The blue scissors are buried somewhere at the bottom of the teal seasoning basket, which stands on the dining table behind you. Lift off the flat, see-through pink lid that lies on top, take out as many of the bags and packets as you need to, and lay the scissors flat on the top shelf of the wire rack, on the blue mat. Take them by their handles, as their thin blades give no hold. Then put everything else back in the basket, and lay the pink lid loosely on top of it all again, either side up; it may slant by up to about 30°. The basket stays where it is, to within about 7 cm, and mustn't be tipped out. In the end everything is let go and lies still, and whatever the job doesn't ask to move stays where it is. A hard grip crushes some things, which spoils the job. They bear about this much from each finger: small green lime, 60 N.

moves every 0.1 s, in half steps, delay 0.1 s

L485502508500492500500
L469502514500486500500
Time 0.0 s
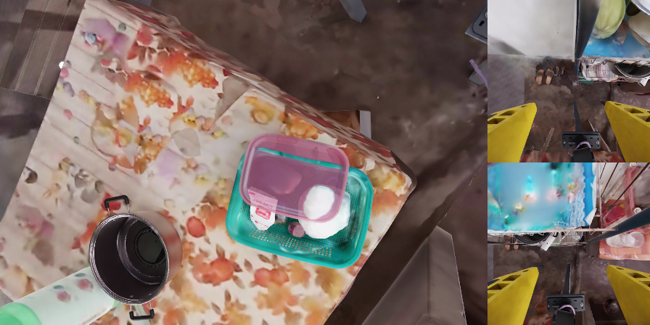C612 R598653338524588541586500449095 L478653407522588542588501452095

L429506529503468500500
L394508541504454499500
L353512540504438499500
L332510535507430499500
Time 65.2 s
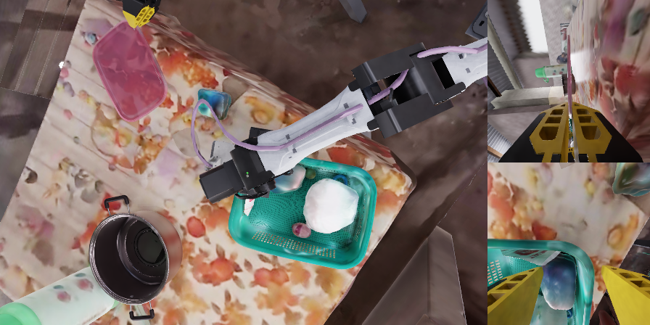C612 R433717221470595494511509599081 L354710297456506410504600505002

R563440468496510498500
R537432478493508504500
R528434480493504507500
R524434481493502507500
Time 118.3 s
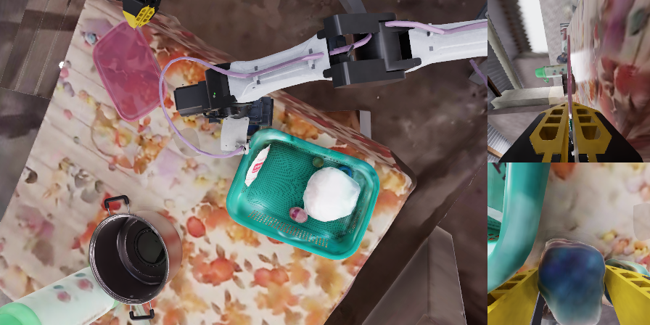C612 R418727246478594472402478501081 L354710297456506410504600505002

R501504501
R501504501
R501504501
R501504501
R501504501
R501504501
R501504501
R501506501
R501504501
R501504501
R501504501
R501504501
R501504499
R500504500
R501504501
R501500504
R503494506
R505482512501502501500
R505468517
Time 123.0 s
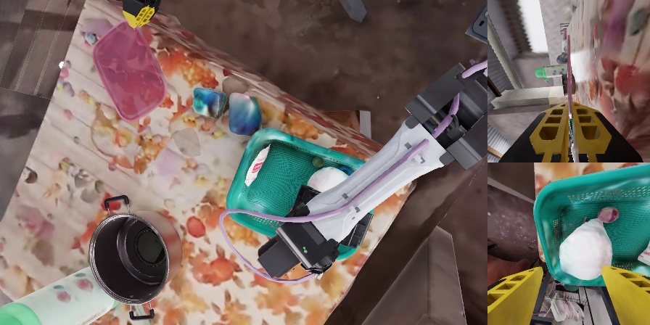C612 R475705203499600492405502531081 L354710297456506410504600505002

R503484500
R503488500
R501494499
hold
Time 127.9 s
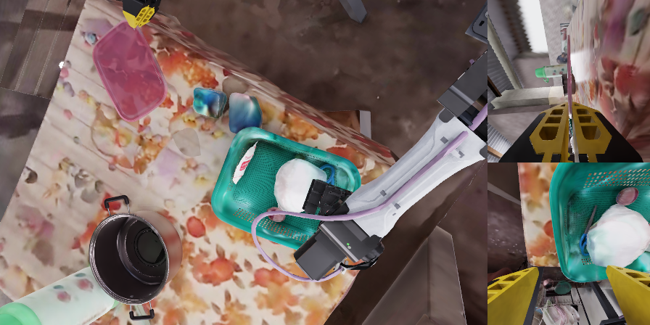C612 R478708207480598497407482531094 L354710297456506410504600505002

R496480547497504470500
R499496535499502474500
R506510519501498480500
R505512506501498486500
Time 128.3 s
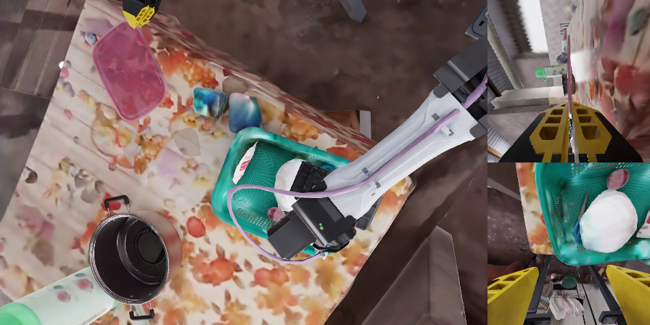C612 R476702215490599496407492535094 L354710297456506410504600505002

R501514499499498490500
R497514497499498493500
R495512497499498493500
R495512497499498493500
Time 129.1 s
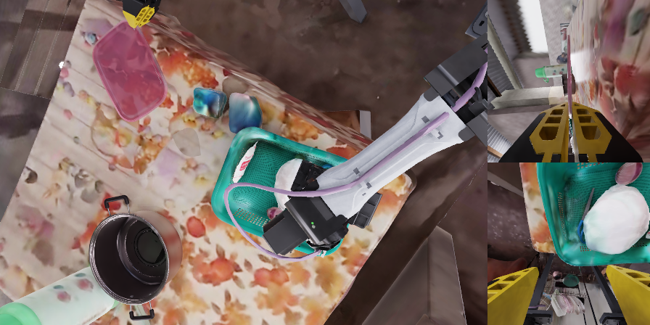C612 R476703215495600496406497534094 L354710297456506410504600505002

hold
hold
R499500499499500501496
R497502497
R496506493499496501490
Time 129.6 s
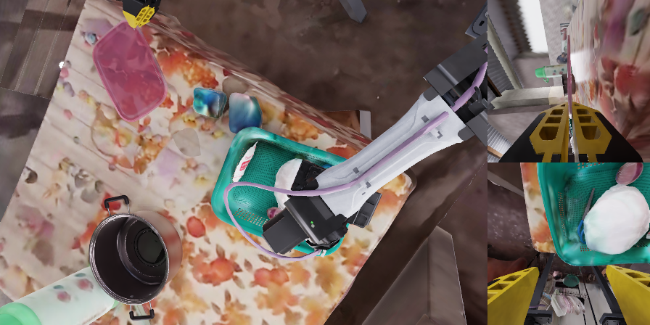C612 R476703215496600496406497534091 L354710297456506410504600505002

R495510491499494501490
R495516488497490503490
R491518484496488504490
R491518481493488504490
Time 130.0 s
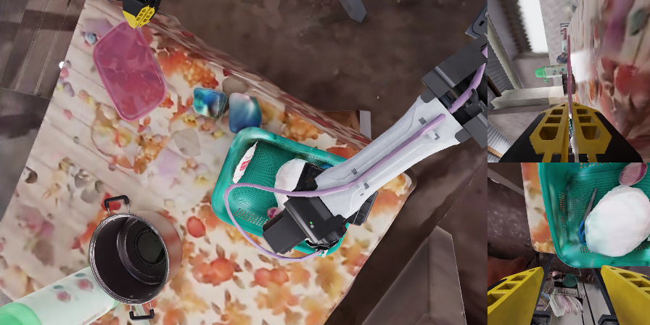C612 R476704214496600495405497532078 L354710297456506410504600505002

R492524483494486503490
R495528483494486503490
R497532484496486501490
R497534484496486501490
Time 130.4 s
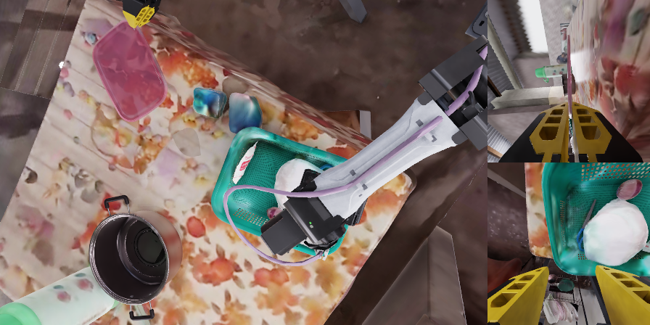C612 R474706211494599491403496525061 L354710297456506410504600505002

R497536484496488501490
R498544486497490503490
R496550487497492503490
R496558487499494501490
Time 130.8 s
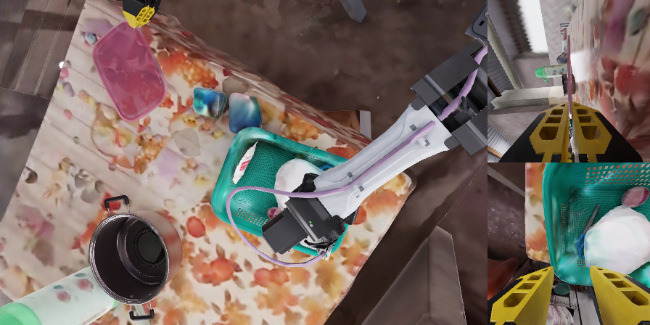C612 R473710210494599490402496521048 L354710297456506410504600505002

R496564487499494501490
R498564489499496501490
R501560489499498501490
R499548487497498503490
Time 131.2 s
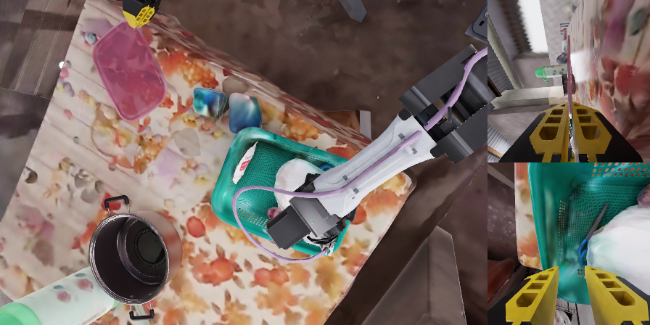C612 R472720209495599490402497519031 L354710297456506410504600505002

R498538489497498503490
R498532491497498503494
R499532493
R500532494499498501510
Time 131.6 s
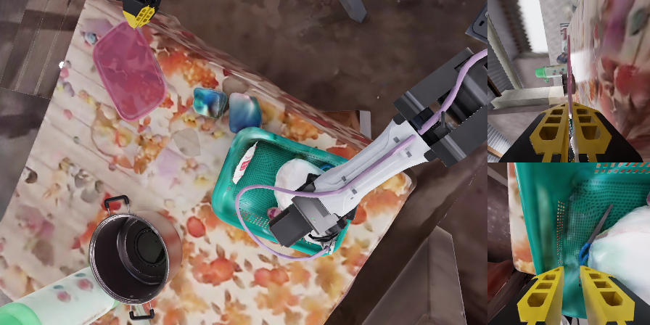C612 R472722209494599489402496519022 L354710297456506410504600505002

R499532496500498500510
R497532494500498500517
R499534496501498501512
R500536494501496501518
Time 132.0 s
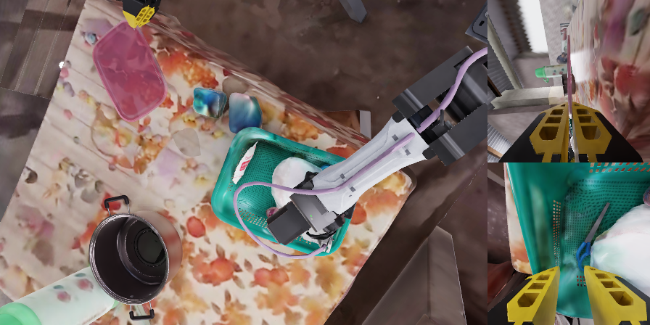C612 R471721209494599488402496521036 L354710297456506410504600505002

R500538494503496500513
R500540494501496499519
R499546493501496499514
R497548494501496499519
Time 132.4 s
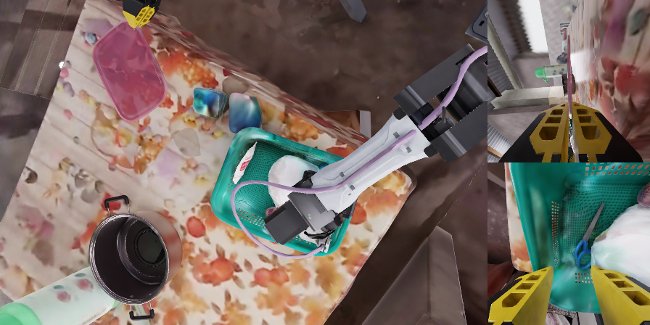C612 R470719210493599488402495521057 L354710297456506410504600505002

R497554494501496499514
R497558494501496499520
R497562494503496497514
R499566493503496497516
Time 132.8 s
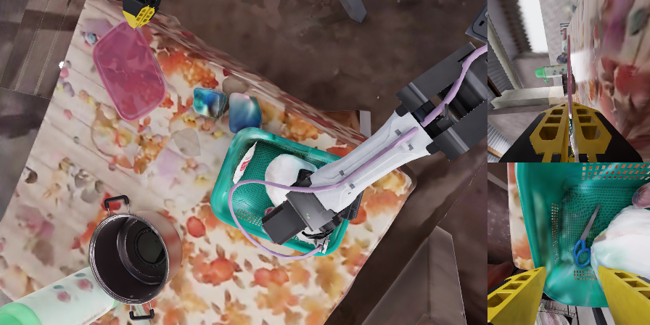C612 R470717210493599487402495521079 L354710297456506410504600505002

R495570494504496499509
R495568494504496499508
R490566495
R489566497
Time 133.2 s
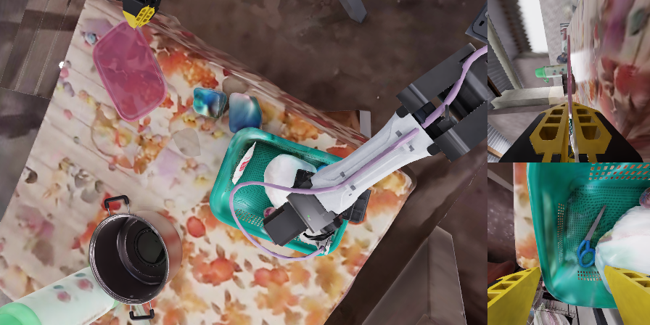C612 R471718209495599487402497519089 L354710297456506410504600505002

R486554499
R484532501501500507500
R484530501501500507500
R483530502501500507500
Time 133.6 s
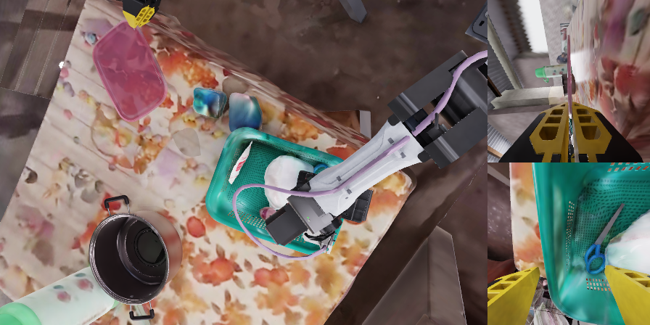C612 R472722208497599488402500518090 L354710297456506410504600505002

R484530501501500507500
R484530503501500507500
R484530503502500509500
R486526502502500509500
R489522502501500507500
R494512500501500507500
R500502500501500507500
R503484500501500507500
R508466500501500507500
R508446500501500507500
R508426500501502507500
R500418497500502508485
R496418493498502510485
R496438493500502508478
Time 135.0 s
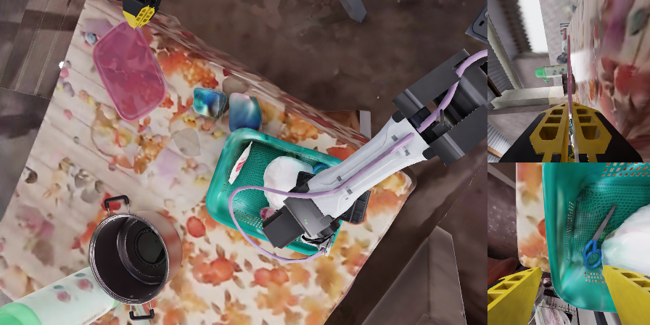C612 R471717208497599489402499518080 L354710297456506410504600505002

R497456494501500507486
R500470497501502504487
R502480496501502504494
R503486497503500503460
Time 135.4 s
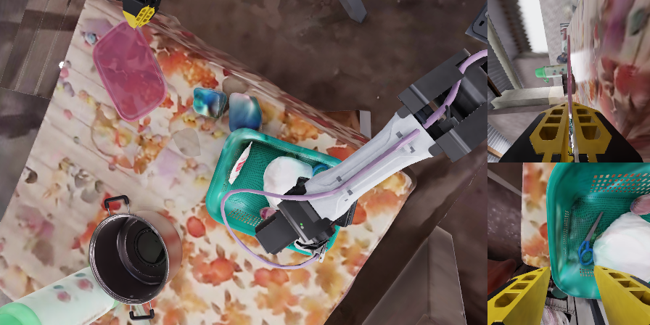C612 R470712207495599487402497518059 L354710297456506410504600505002

R503488497503500503460
R503490497501502504461
R503494497501502504481
R503496497
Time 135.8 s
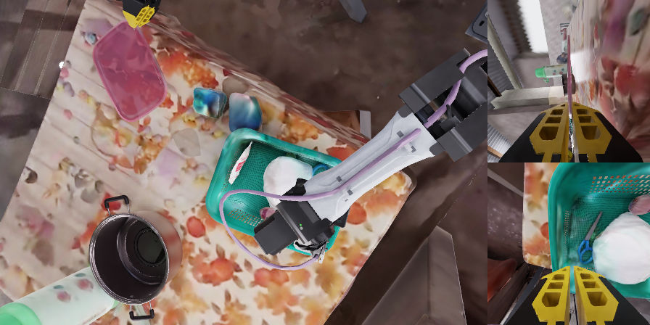C612 R470711207495599488402498518002 L354710297456506410504600505002

R503496497
R503496497
R501496499
R500496500
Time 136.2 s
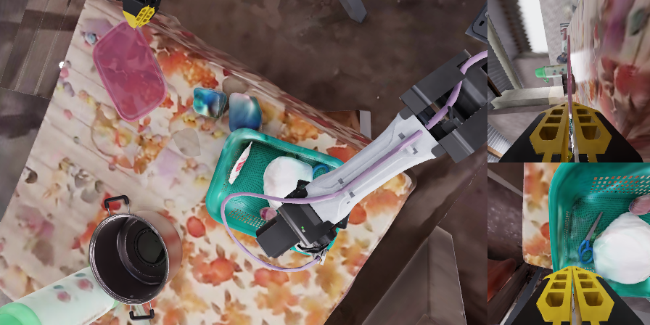C612 R470711207494599489402497519000 L354710297456506410504600505002

R499494501
R499492501
R500492500
R500492500
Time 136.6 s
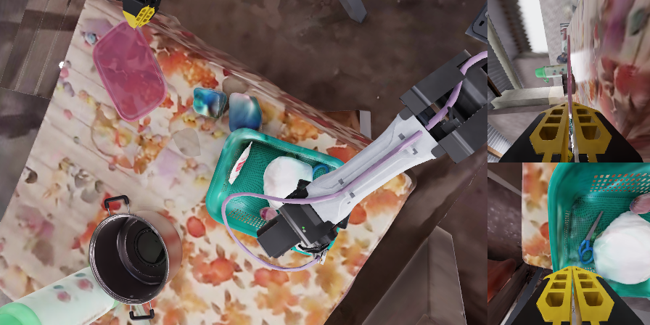C612 R470711207494599489402496519000 L354710297456506410504600505002

R500492500
R500496500
hold
hold
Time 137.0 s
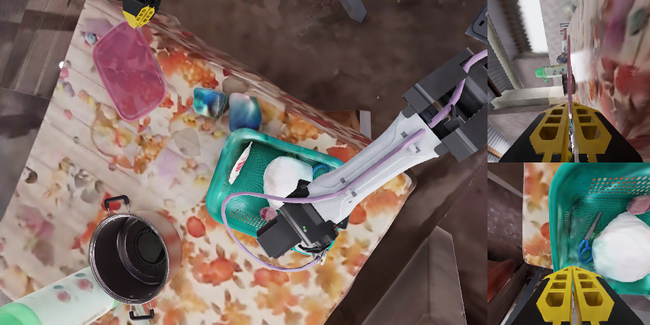C612 R470710207493599488402496519000 L354710297456506410504600505002

hold
R499508499
R497512500
R495528497
R492542497
R489560494
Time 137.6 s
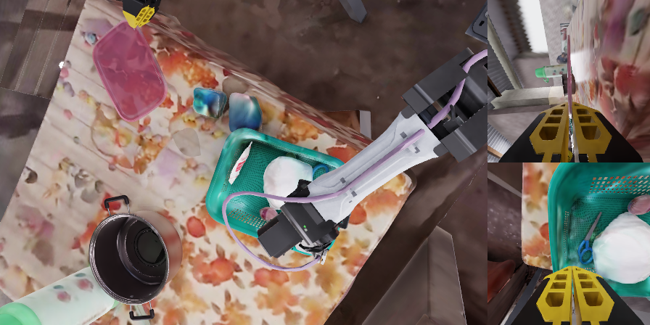C612 R470712207493599488402495519000 L354710297456506410504600505002

R486574494
R486584494
R486590494504498496500
R489582497504498496514
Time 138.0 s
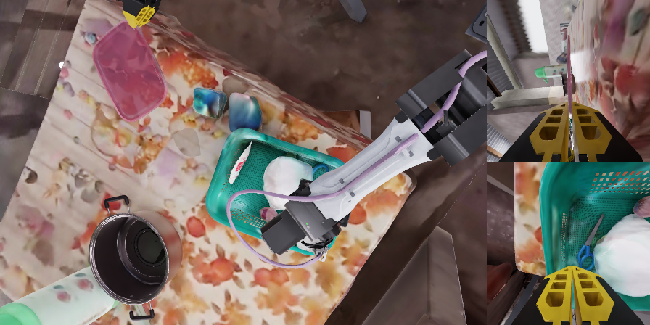C612 R469718206492599487402494519000 L354710297456506410504600505002

R490568498504498496506
R493552501504498496507
R497544503503498495500
R500542506505498493516
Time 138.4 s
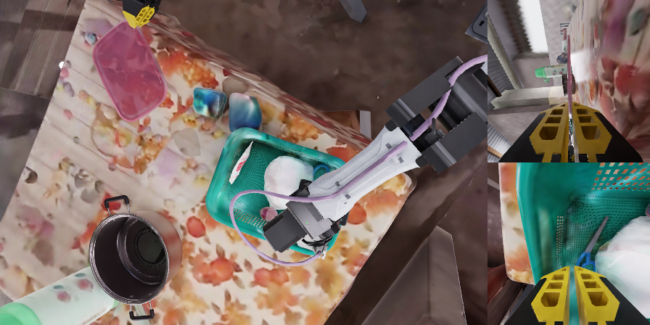C612 R467723205491599487402493519009 L354710297456506410504600505002

R501540507505498493512
R505542506506498492518
R509542508506498489512
R511542509506498489518
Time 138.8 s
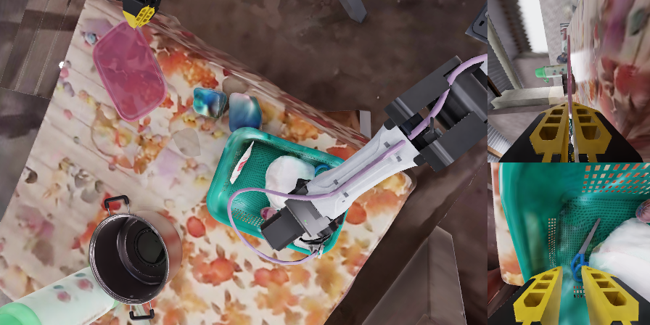C612 R465723205488598486403491521032 L354710297456506410504600505002

R515538508508496488512
R517538507506496486520
R519542507506494486515
R522544507508494485521
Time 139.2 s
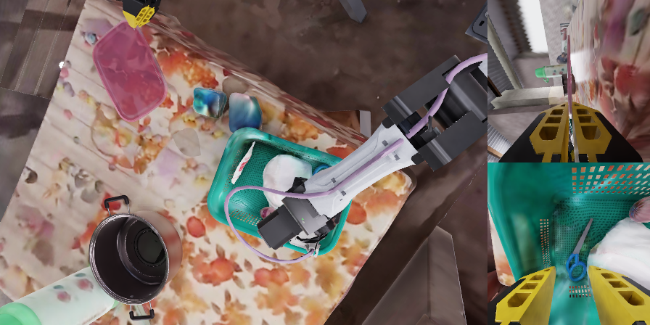C612 R463722205486598486403490521049 L354710297456506410504600505002

R526552509509496484514
R528556510508498482520
R529560512510498481514
R530564513510500481517
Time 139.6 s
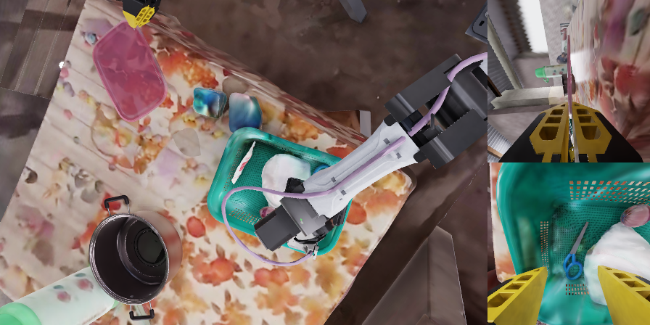C612 R462719205485598484403488519072 L354710297456506410504600505002

R532568514511500479511
R533570516513500478510
R534574517513500478506
R536574516511500477500
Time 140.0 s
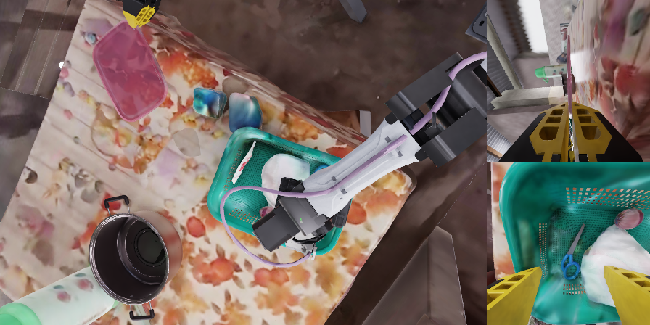C612 R461718204483597483403486519086 L354710297456506410504600505002

R536574516511500477500
R539576516513500475500
R539576516513500475500
R539576516513500475500
R537574515511500477500
R537574515511500477500
R537576515511500477500
R537568515513500475500
R535562515513500475500
R529544512513500475500
R524526508511500477500
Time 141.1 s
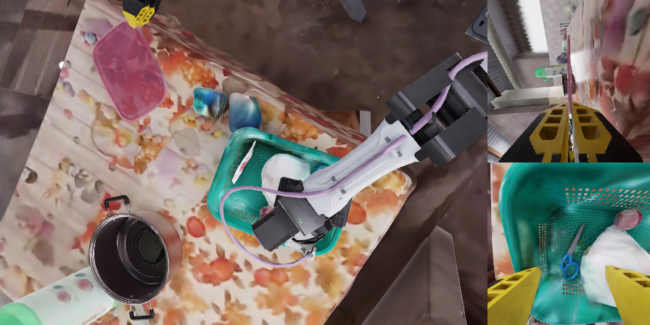C612 R461718204484597484403487519088 L354710297456506410504600505002

R521504511511500479500
R518482511508502482500
R518466517508502485496
R513456518506502489500
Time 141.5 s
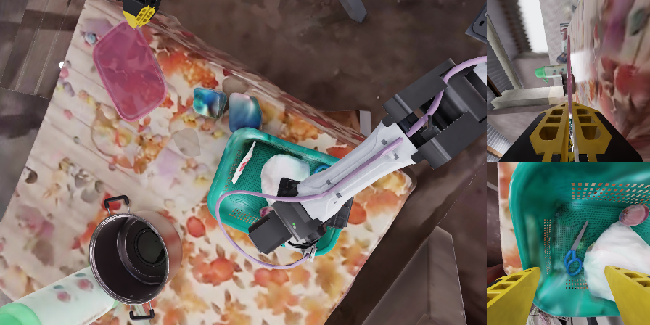C612 R463716205490599487402492518088 L354710297456506410504600505002

R517468528509504489482
R522480537512506489484
R523490541513508491476
R519492545513510496483
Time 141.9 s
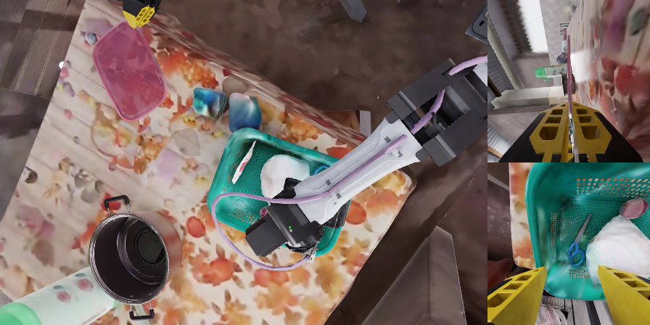C612 R466713208495600492402496518063 L354710297456506410504600505002

R513492542511510498485
R508486536508508500493
R497482524504508502460
R496482520503506503460
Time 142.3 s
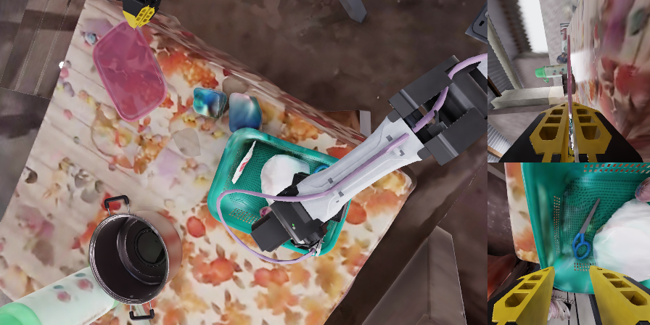C612 R468714211496600496402497520039 L354710297456506410504600505002

R495482515501506501470
R496482514500504503491
R496482514
R496482514
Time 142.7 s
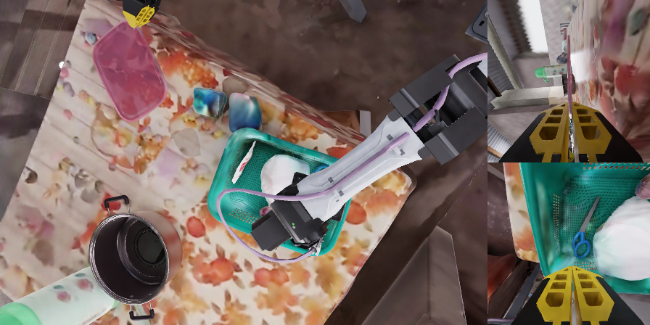C612 R468714212496600497402497521000 L354710297456506410504600505002

R495484510
R497496505
R500508503
R500524500
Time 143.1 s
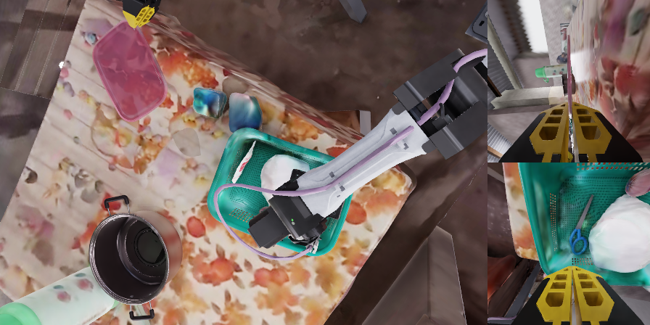C612 R467711213495600496403496522000 L354710297456506410504600505002

R499534499
R497548497
R493556493
R492564491
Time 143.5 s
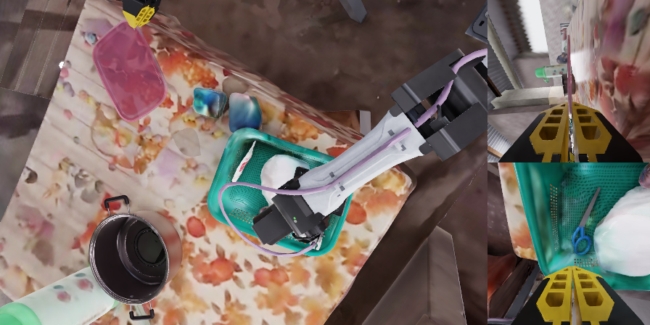C612 R469715214496600498403497522000 L354710297456506410504600505002

R489568488
R489568488
R489568488
R492564491
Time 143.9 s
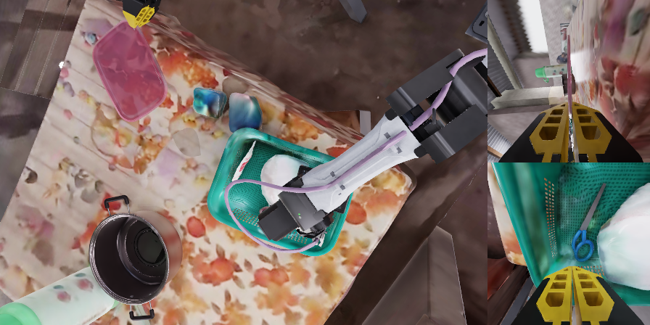C612 R468720214495600496403496523000 L354710297456506410504600505002

R495560494
R499550496
R499542496
R500540497
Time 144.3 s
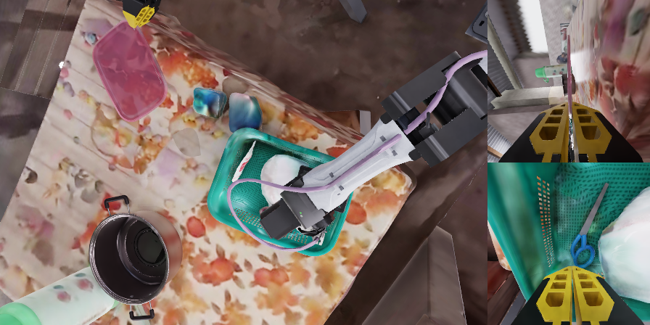C612 R467724213494600495403495523000 L354710297456506410504600505002

R501538499504500496500
R501540499506500495500
R501540499506500495500
R503532497503500495500
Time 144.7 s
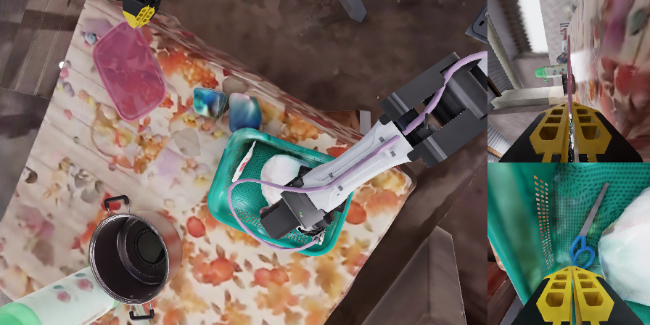C612 R467726213494600496403495523000 L354710297456506410504600505002

R500514494
R496496493
R497494494
R499494496
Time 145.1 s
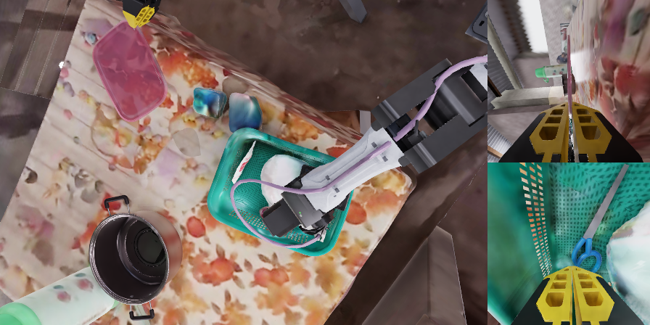C612 R468729214496600498403497523000 L354710297456506410504600505002

R499494496
R497494497
R499494499
R499494499
R499494499
R499494499
R499496499
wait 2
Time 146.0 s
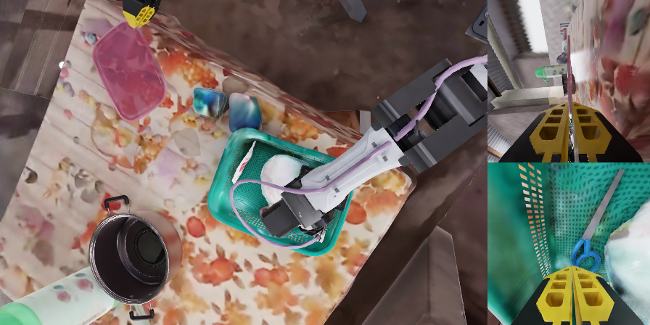C612 R467729213496600498403496523000 L354710297456506410504600505002

hold
R500498500500500500514
R500498500500500500507
R499498501501500501514
R499500501500500500508
R500502503501498501522
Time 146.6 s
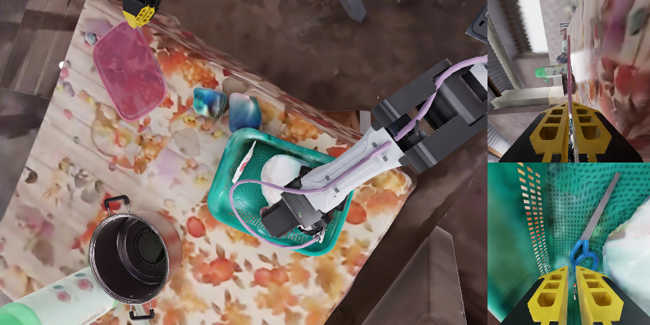C612 R466729213495600497403495523016 L354710297456506410504600505002

R500502503500498500516
R503504503500498500521
R505504503500498497512
R508506503500498497513
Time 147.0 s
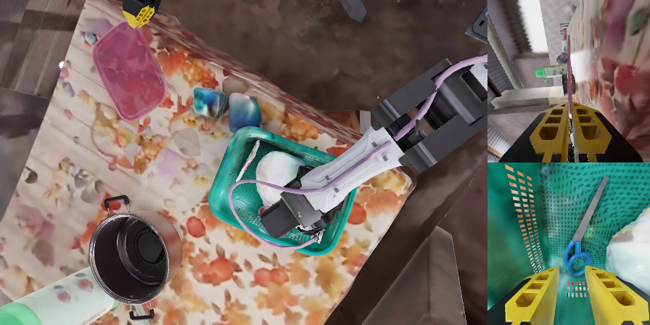C612 R465729213492600497403493523038 L354710297456506410504600505002

R510506505502498496508
R510506505502498496511
R511506506502498496507
R511508506502498496511
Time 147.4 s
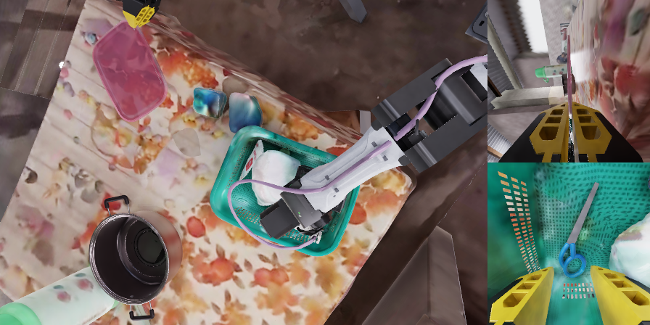C612 R464729212491600497403492523052 L354710297456506410504600505002

R509508508502498496508
R509508508503498497509
R509508508503498497505
R509506508503498497505
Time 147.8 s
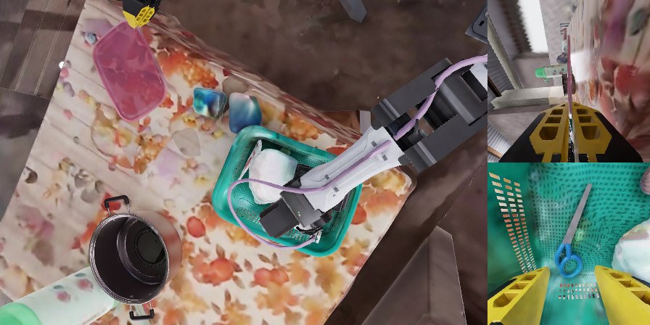C612 R464729213491600497403492524063 L354710297456506410504600505002

R508506509
R508506509
R507504505
R507504505
